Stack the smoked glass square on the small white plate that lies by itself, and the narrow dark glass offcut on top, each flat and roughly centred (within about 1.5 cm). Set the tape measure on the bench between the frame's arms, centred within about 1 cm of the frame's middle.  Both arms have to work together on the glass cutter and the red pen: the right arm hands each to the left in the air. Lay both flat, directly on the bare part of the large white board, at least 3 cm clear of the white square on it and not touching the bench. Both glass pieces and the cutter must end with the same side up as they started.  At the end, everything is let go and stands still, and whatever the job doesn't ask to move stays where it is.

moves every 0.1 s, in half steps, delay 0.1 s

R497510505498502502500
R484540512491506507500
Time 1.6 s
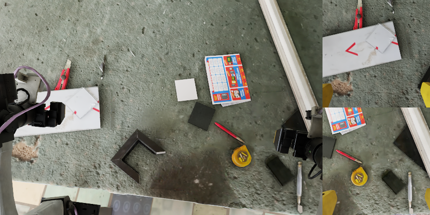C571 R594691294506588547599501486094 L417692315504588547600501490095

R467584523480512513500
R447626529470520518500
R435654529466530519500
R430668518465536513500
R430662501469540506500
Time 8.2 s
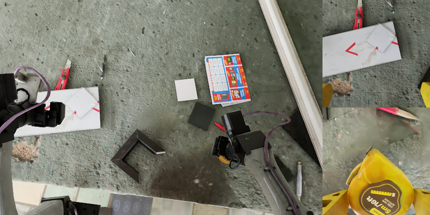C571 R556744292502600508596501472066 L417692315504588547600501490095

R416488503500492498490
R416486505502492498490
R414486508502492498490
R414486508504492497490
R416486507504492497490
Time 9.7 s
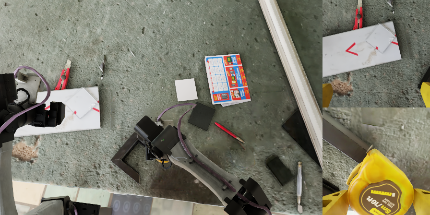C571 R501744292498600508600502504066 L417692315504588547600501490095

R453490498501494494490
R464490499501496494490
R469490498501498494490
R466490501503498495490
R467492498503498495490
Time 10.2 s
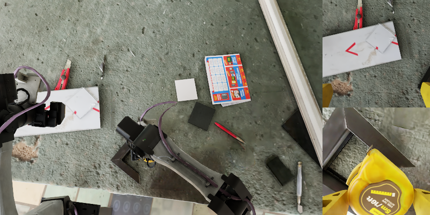C571 R490744293498600508600502510066 L417692315504588547600501490095

R475492497501498494490
R480492499501500494490
R484492500503500494490
R492494497503502494490
R490492497
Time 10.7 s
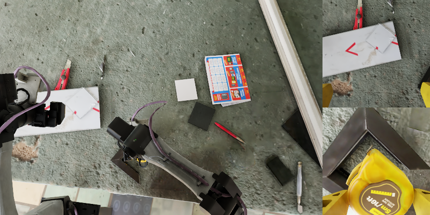C571 R484744293498600507599501512066 L417692315504588547600501490095

R488492500
R486492502
R492494501
R498494500
R500492500
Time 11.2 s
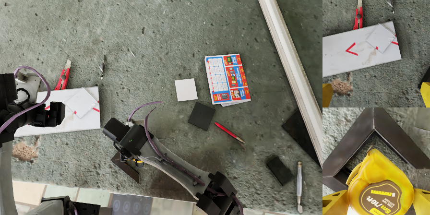C571 R482744292498600507599501511066 L417692315504588547600501490095

R500492502
R498492502
R500494502
R500494502
hold
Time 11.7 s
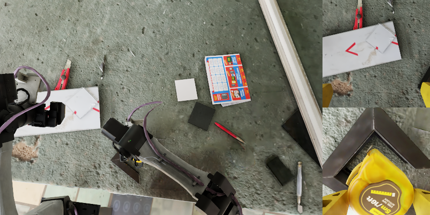C571 R482743292499600508599500511066 L417692315504588547600501490095

hold
hold
hold
hold
hold
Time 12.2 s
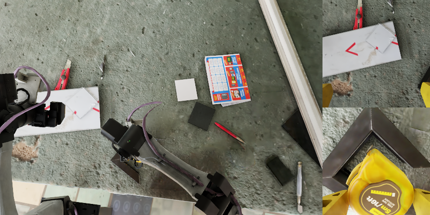C571 R482743292501600509599498511066 L417692315504588547600501490095

hold
R493512495
R488522489
R488544489500498500490
R493560491
R497560496
R496552503
R493542505
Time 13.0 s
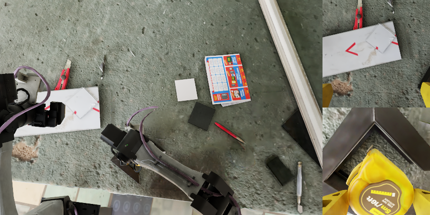C571 R482750290502600508599497512066 L417692315504588547600501490095

R494538503
R496530503
R498528500
R500528500
R502530500
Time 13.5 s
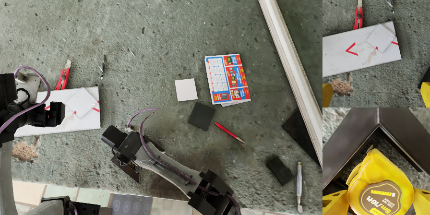C571 R481754291501600509599498511066 L417692315504588547600501490095

R502530500
R502528500
R502522500
R504518497
R504514497
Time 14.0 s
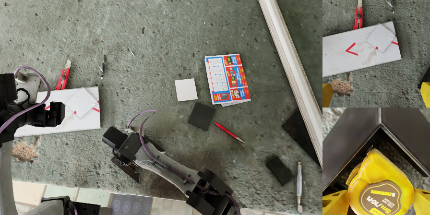C571 R480757291500600509599499511066 L417692315504588547600501490095

R504514497
R504512497
R506512497
R504510497
R504506497
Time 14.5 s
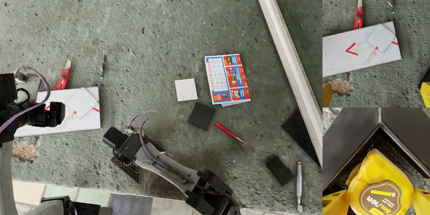C571 R481759291501600509599498511066 L417692315504588547600501490095

hold
hold
hold
hold
hold
R500498500500500500514
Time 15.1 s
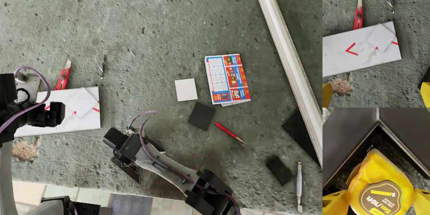C571 R481759291501600509599498511066 L417692315504588547600501490095

R500498500500500500508
R500498500500500500505
hold
hold
hold
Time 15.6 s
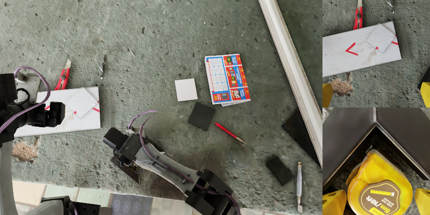C571 R481759291501600509599498511073 L417692315504588547600501490095

hold
R496480501
R494464503
R494430503
R500412500
R533422506495492495500
R562442510491486491500
R587468514488478487500
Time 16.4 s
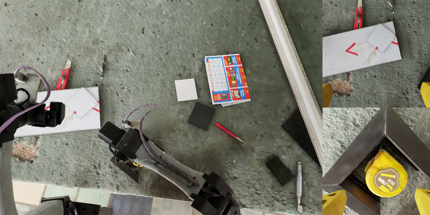C571 R479747293498599511599500513073 L417692315504588547600501490095

R596470525489474491500
R599474527489468495460
R590480526490462497460
R584488525490460499478
R580490525490460499500
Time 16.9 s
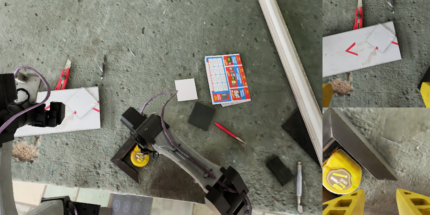C571 R497745299504600504597495525033 L417692315504588547600501490095

R578492528490460499500
R576490528492458501500
R578490528492458501500
R580490525492458501500
R578488528492458501500
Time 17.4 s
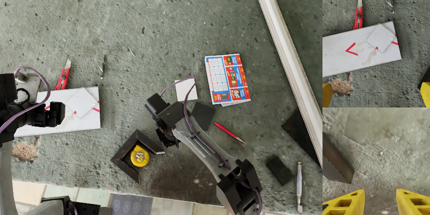C571 R513746305507600499590495543033 L417692315504588547600501490095

R580490525490458501500
R582490523490458499500
R584492521490458499500
R585494519490458497500
R585496519488458498500
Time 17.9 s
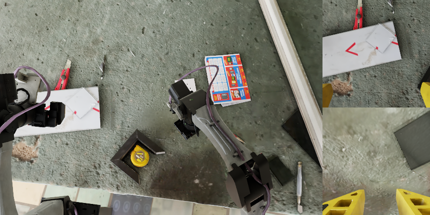C571 R528746313507600496580496560033 L417692315504588547600501490095

R583496519488460498500
R579498518487462496500
R554498511490470497500
R546500510492474497500
R540506509490476497500
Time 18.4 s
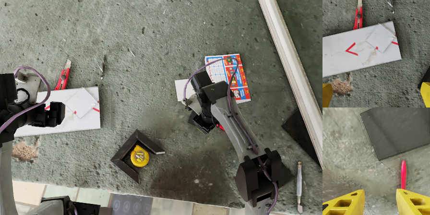C571 R543745318510599494568498573033 L417692315504588547600501490095

R540508509490480497500
R540508509490484499500
R535506505492488499500
R527504504492490499500
R523504503492492499500
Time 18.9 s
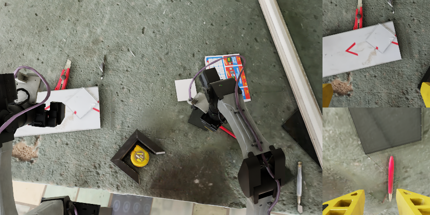C571 R549746320511599493562498579033 L417692315504588547600501490095

R516506502492494499500
R520506499492496499500
R522506499492496501500
R522506499494496501500
R518506500494496501500
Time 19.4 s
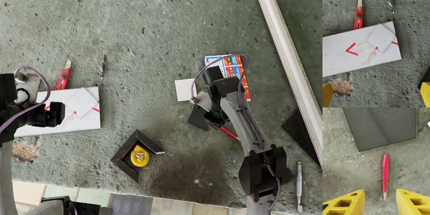C571 R551746322512599493560499580033 L417692315504588547600501490095

R510506497494496501500
R506506497494496501500
R505506495494498501500
R505506495494498501500
R505504495
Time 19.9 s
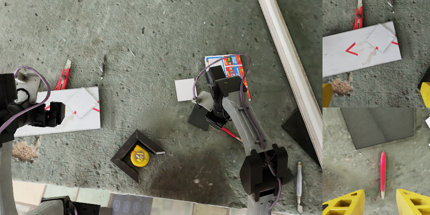C571 R552746322512599493559499580033 L417692315504588547600501490095

R504504497
hold
hold
hold
hold
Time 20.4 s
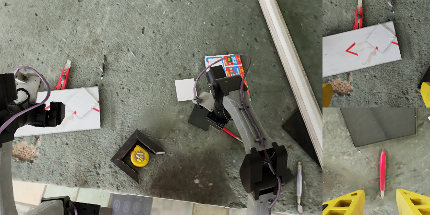C571 R553747322512599491559500581033 L417692315504588547600501490095

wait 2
R504510499
R508520501
R514542500
R518560500
R512550500
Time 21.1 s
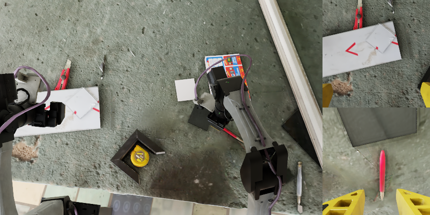C571 R555749321512599489559501581033 L417692315504588547600501490095

R507546505
R503542508
R505546503
R506542501
R505538503
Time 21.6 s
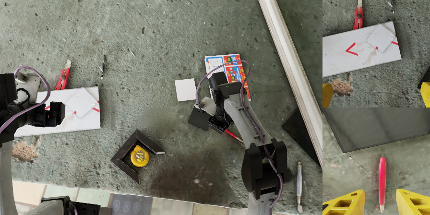C571 R556757321512599490559501581033 L417692315504588547600501490095

R504534501
R502526502
R504526499
R504526497
R503526495
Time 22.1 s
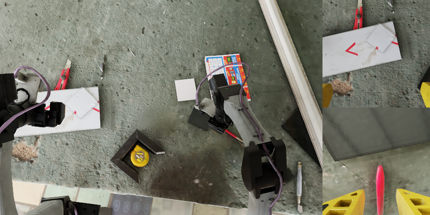C571 R557761321512599491559500581033 L417692315504588547600501490095

R503526495
R503524495
R503520495
R503516495
R503514495
